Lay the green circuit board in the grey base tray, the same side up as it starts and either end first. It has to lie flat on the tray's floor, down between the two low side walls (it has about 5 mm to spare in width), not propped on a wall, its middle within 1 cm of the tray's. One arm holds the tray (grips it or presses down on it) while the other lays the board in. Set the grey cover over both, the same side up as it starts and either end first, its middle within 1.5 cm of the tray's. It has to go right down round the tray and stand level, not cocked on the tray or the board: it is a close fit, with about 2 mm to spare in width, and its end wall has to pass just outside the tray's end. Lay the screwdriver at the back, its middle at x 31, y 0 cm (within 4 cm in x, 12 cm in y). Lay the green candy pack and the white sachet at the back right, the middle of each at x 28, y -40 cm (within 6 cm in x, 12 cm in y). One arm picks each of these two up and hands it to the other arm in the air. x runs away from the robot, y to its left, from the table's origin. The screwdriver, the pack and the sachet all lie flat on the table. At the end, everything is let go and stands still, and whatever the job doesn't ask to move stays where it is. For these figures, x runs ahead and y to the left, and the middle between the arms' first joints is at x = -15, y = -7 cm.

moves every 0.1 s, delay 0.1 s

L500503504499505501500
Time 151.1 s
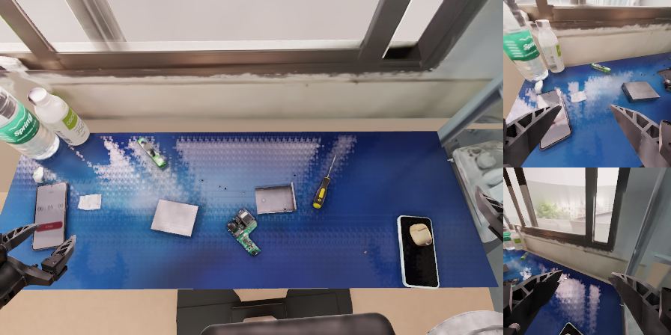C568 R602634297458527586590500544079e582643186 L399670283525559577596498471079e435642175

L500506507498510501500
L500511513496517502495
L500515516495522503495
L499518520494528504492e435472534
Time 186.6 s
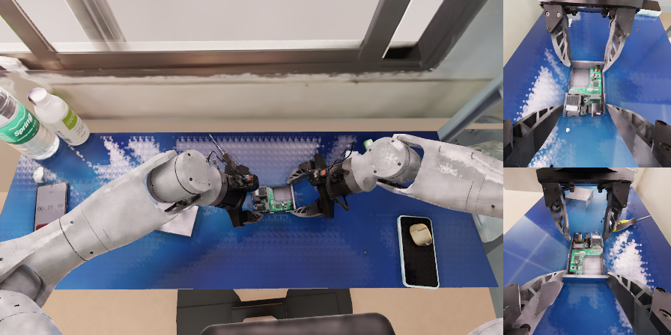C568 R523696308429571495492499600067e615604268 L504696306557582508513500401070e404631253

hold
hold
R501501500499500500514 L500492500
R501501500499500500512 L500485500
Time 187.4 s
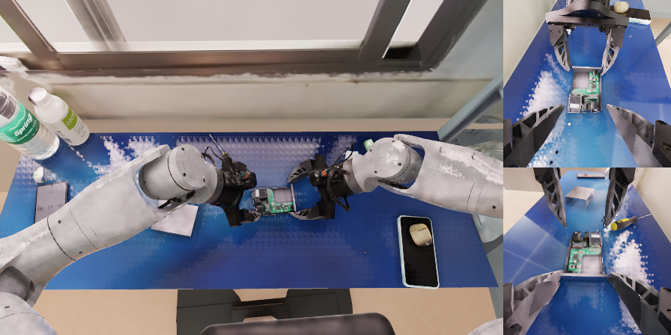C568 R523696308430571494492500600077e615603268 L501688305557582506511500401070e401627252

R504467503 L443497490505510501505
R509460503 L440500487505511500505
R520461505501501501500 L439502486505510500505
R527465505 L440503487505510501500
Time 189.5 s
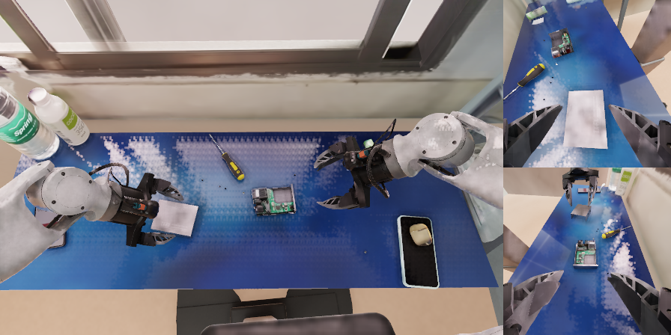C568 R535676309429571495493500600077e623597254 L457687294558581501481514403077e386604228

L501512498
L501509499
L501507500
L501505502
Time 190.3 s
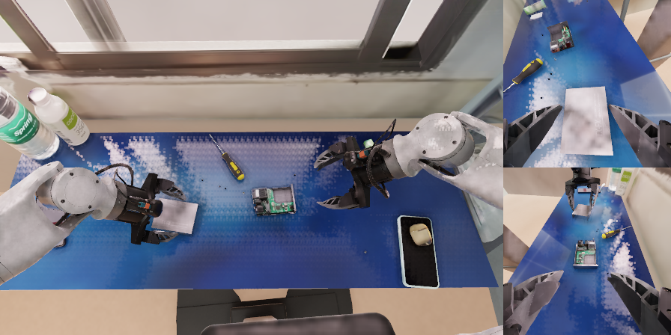C568 R535676309429571495493500600077e623597254 L457692296558581501481514403077e386607230

L500509498496500500500
L500507498494500501500
L500506499492500502500
L501504500492500502500
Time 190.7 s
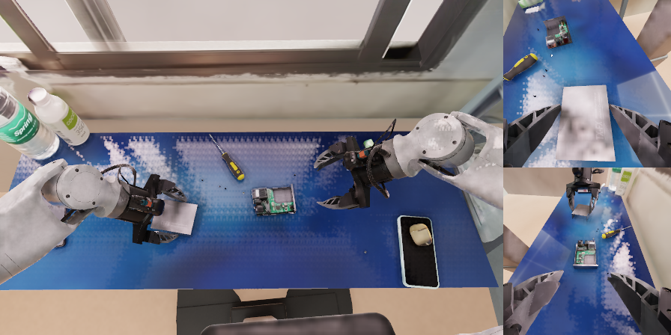C568 R535676309429571495493500600077e623597254 L457695295557582496481508402077e387610232

L501503501493499501500
L501502500496500501484
L500502500499500500484
L500501499500500500486
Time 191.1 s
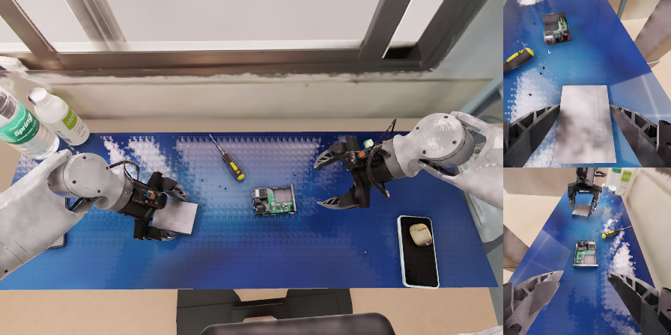C568 R535676309429571495493500600077e623597254 L458696296556582490481501402076e389613236

L500501499499500500486
L500501498499500500486
L500492499
L500482499
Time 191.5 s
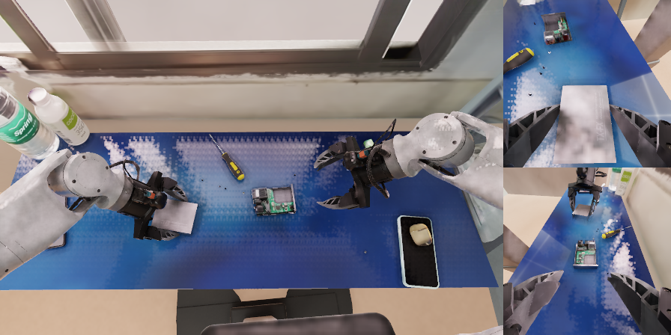C568 R535676309429571495493500600077e623597254 L458695295557582489481500402076e389613236

L512474504501498500490
L524472508501495500490
L543481511501493499490
L555492514501491499490
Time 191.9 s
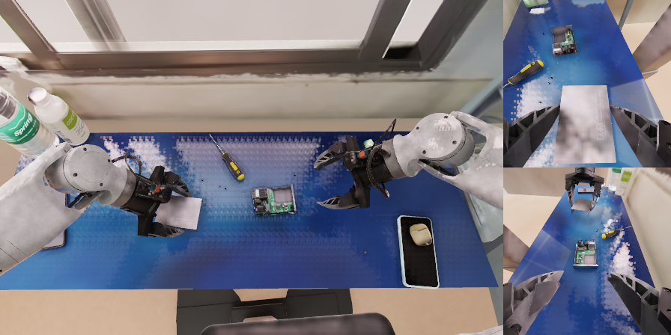C568 R535675309429571495493500600077e623597254 L463688297556582492488499401076e389612236

L560498512501491499490e519534519
L558500511501491499490e523537518
L551500510500491498490
L542500508500493499490
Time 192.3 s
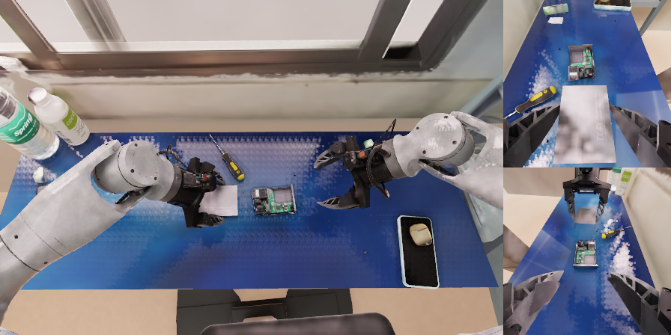C568 R535676309429571495493500600077e623597254 L485688303557582501502500400076e395623244

L529499506500495499490
L521499503500498499490
L510500502
L504500501
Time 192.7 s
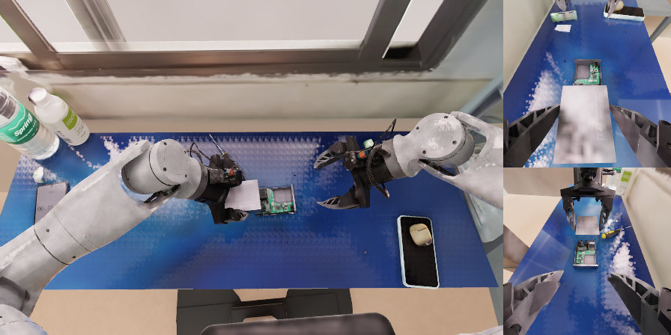C568 R535675309429571495493500600077e623597254 L496688306557582504508499400076e401630248

hold
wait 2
L512499501498500500490
L523499501496500500490
L535498501494501499490
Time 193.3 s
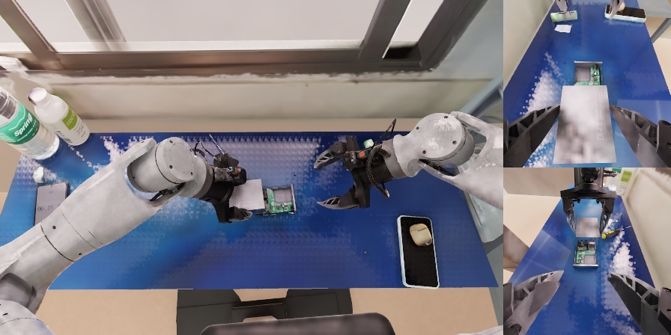C568 R535675309429571495493500600077e623597254 L499688306557582503509497400076e403631251

L539499501493501499490
L533499501494501499490
L523499501496501500490
L511505501
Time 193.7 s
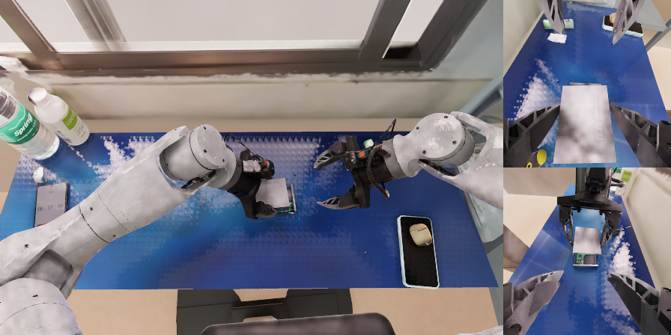C568 R535675309429571495493500600077e623597254 L512687307558581496508489401076e413636259

L504509500
L500512500
L500511500
L500510499
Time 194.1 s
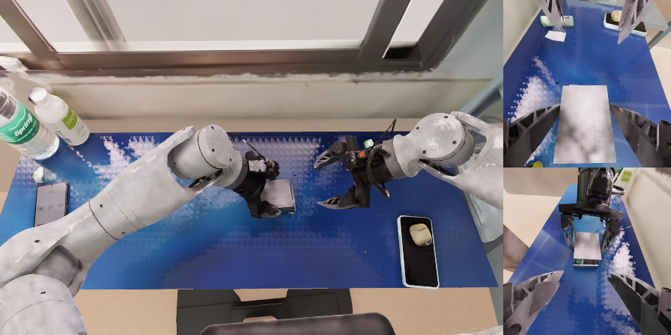C568 R535675309429571495493500600077e623597254 L514691307558581495507488401076e415637261

L500509499
L501507499
L501505499
L501503497
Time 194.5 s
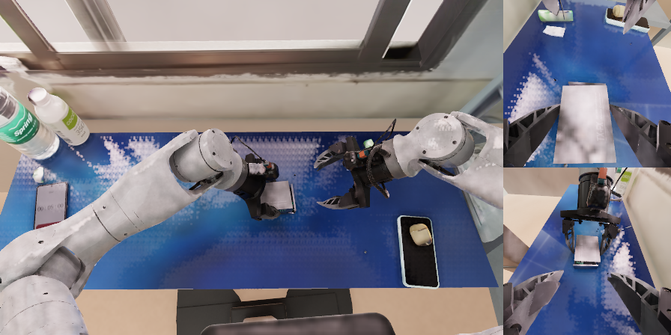C568 R535675309429571495493500600077e623597254 L514694307558581495508488401076e415638260

L501502495
L501501495502500500490
L500502496504500500490
L500502496505500500490
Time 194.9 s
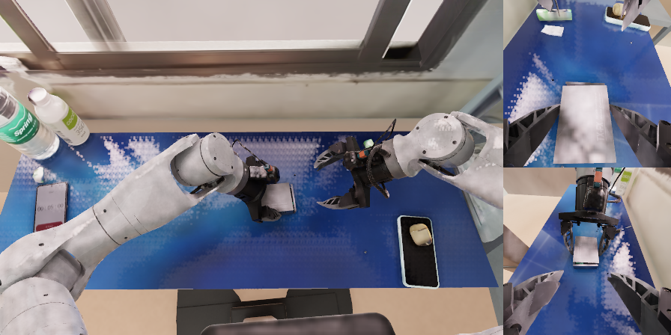C568 R535675309429571495493500600077e623597254 L514695306558582497508490401076e415638259

L499503496505500500490e493497496
L499503496504500500490e494497497
L499503496504501500490
L500503497
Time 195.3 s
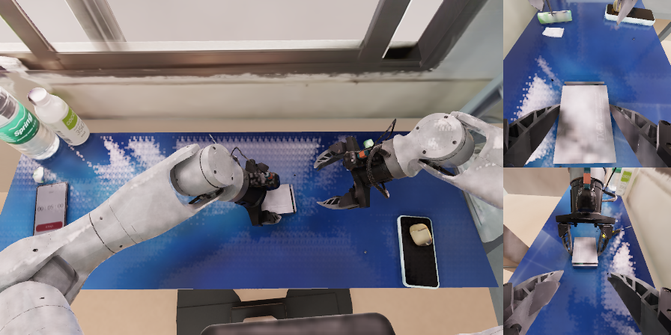C568 R535675309429571495493500600077e623597254 L514695306558582503508498400076e413638257

L500503498501500500490
L499502498
L499502498
L499502498
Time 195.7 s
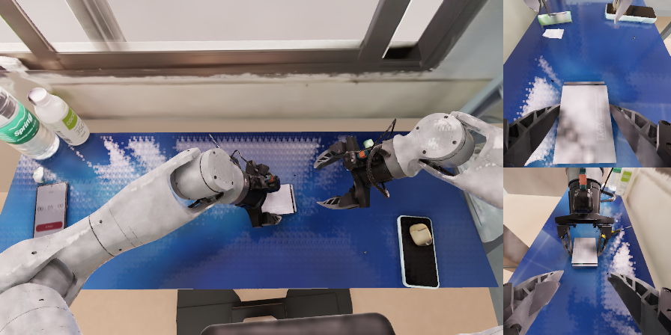C568 R535675309429571495493500600077e623597254 L515696306558581505508500400076e413638256

L499502498
L499502498
L499502499
L499502499
L499502498
L501501499
L503501500
L504501500
L504500500
L504500501
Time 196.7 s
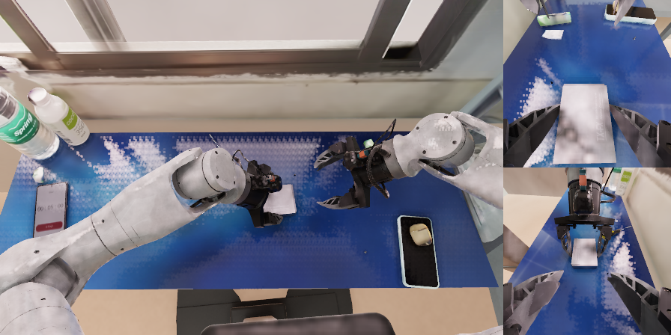C568 R535675309429571495493500600077e623597254 L516695306558581504508500400076e414639257

L505500501
L503500501500500501514
L501500501501500501505
hold
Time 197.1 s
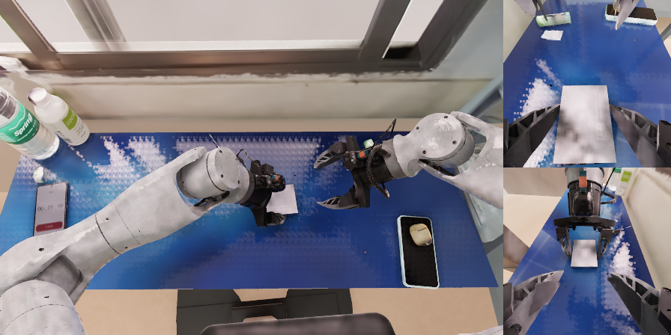C568 R535675309429571495493500600077e623597254 L517696306557582504508500400077e415639258

L501499501
L501498501
L501498501
L501492501
L501487501
L501483501
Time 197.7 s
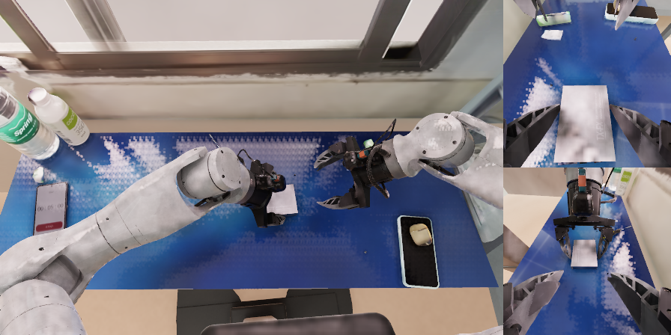C568 R535675309429571495493500600077e623597254 L517694306557582504508500400079e415638258

L499482501
L495475501
L491468501
L479466502
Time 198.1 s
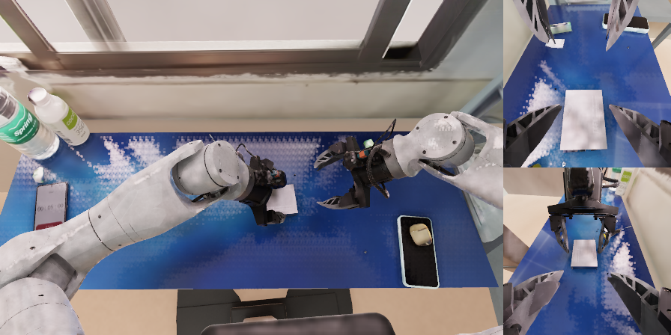C568 R535675309429571495493500600077e623597254 L516686305557582504508500400079e412636259

L469468502
L472477503
L481483502
L492491500e491488499
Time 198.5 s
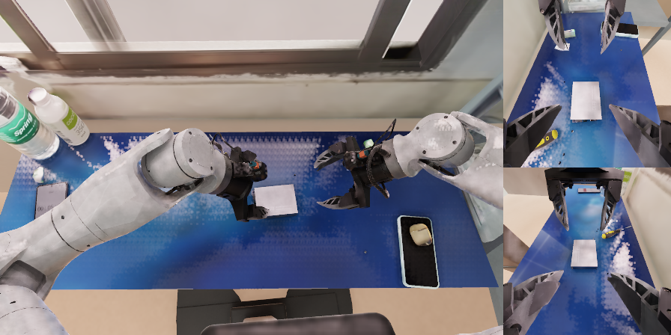C568 R535675309429570495493500600077e623597254 L506676305557582504508500400079e405630256

L497496501e495492501
hold
hold
hold
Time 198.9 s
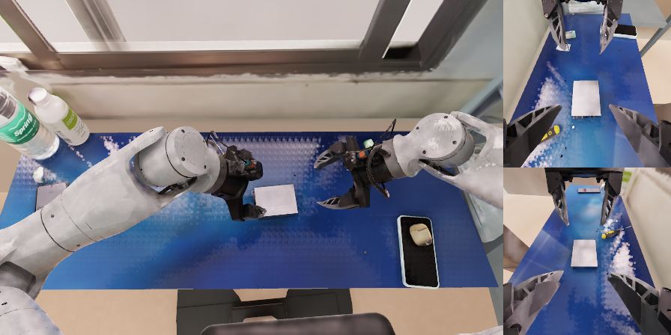C568 R535675309429570495493500600077e623597254 L505675305557582505508500400079e403627256

hold
hold
hold
hold
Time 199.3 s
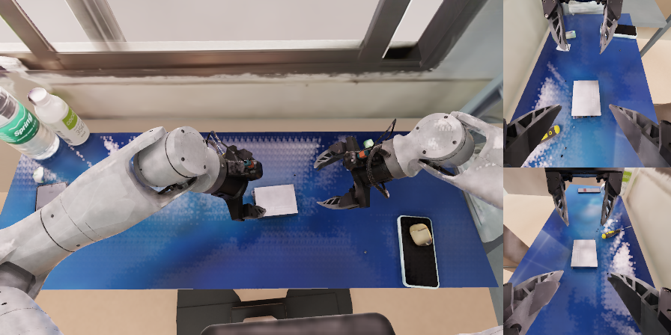C568 R535675309429570495493500600077e623597254 L505675305557582505508500400079e403627256

hold
hold
hold
hold
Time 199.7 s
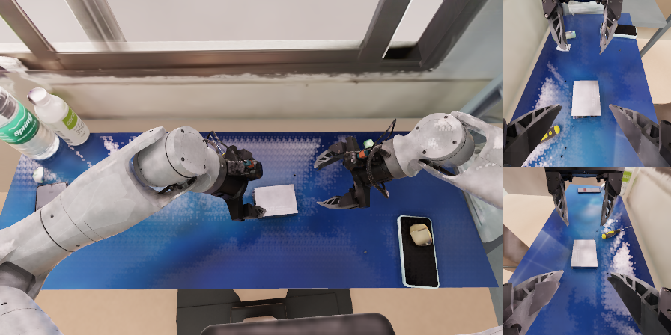C568 R535675309429570495493500600077e623597254 L505675305557582505508500400079e403627256

hold
hold
hold
hold
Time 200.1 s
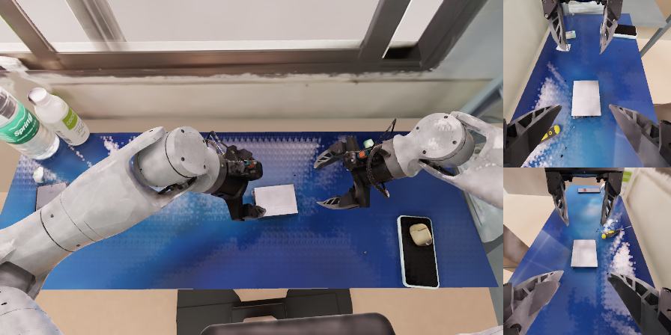C568 R535675309429570495493500600077e623597254 L505675305557582505508500400079e403627256

done
